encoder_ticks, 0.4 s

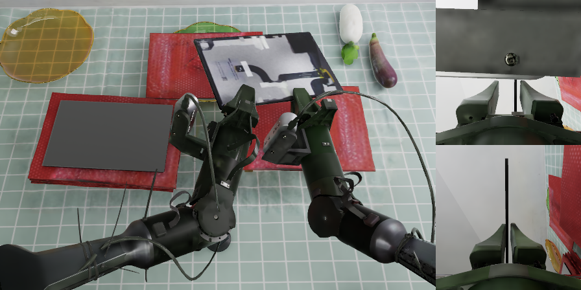R joints 42 83 -36 45 -49 -106, 370 -124 243, 99 15 -5, -9 25 -96, 6. L joints -66 93 -64 -78 -50 -16, 340 -27 282, 96 -26 -13, -6 24 -97, 28. Camera -8 1 813, 45 2 -89, 1 -100 -2
2523,2997,1642,2563,1490,847,6,1303,3109,1323,1164,1475,1869,28

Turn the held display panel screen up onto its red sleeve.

2524,2993,1642,2557,1473,858,0,1256,3064,1377,1139,1448,1885,31
